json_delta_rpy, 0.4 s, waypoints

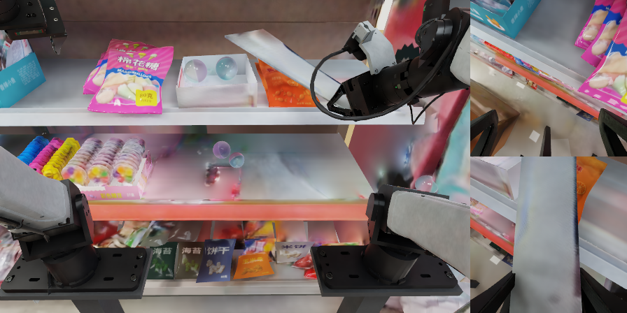R 224 -208 374, 73 37 -58, 52 -85 11, 54. L 215 338 465, 53 30 -79, 50 -87 0, 97. Camera -249 2 598, 80 -2 -60, -1 -100 1

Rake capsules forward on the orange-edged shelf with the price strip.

{"right": {"position": {"x": -26.7, "y": 48.1, "z": 7.4}, "rotation": {"roll": -6.3, "pitch": -6.6, "yaw": 22.2}, "grip": 0.14}, "left": {"position": {"x": -0.2, "y": 0.1, "z": -0.1}, "grip": 1.00}}
